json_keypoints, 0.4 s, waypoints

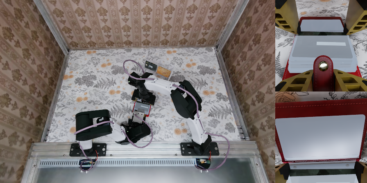R 282 -7 28, 1 3 -100, -27 -96 -3, 84. L 197 15 19, 88 -22 -42, -25 -97 -2, 21. Camera -166 -1 954, 49 3 -87, 0 -100 -3
{"right": {"points": [281.8, -10.6, 147.9, 296.3, 42.7, 29.4, 268.5, -57.4, 26.5]}, "left": {"points": [91.5, 41.0, 69.1, 192.3, -4.6, 18.2, 202.3, 34.8, 19.0]}}

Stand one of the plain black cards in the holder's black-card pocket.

{"right": {"points": [291.2, -13.1, 149.9, 304.6, 37.3, 31.3, 278.5, -57.0, 28.6]}, "left": {"points": [91.5, 41.1, 69.2, 194.8, 5.5, 18.5, 199.7, 24.9, 18.8]}}
